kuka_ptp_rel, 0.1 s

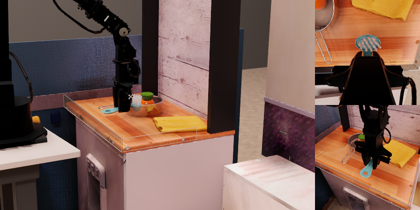R joints -6 3 36 4 52 -6, 253 -25 53, -1 1 -100, -5 -100 0, 20. Camera -195 -1062 362, 44 86 -26, 89 -46 1

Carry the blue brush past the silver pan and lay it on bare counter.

PTP_REL {A1 0.29, A2 -0.07, A3 -0.06, A4 -0.01, A5 0.06, A6 0.11}
GRIP(0.0)
